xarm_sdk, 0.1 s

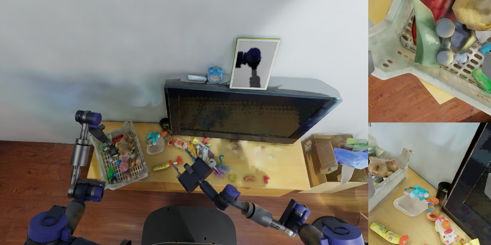R 427 67 332, 74 63 -24, 67 -70 25, 90. L 576 552 221, 9 3 -100, -60 -80 -8, 90. Camera 56 34 1436, 47 2 -88, 4 -100 0
right.set_servo_cartesian([426.6, 66.5, 332.2, 134.0, -70.0, 87.9])
right.set_gripper_position(850)
left.set_servo_cartesian([576.3, 551.7, 220.9, -175.6, -3.3, -37.1])
left.set_gripper_position(849)

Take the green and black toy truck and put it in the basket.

finish()
